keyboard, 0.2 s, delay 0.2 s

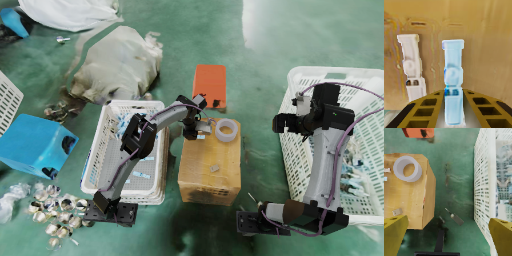R 360 642 404, 3 89 46, 100 1 -7, 94. L 16 926 528, 15 99 -3, -6 -2 -100, 18. Camera 1252, 1 85 53, 100 -1 0

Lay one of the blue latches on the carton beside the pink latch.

L> d1 f4 x18
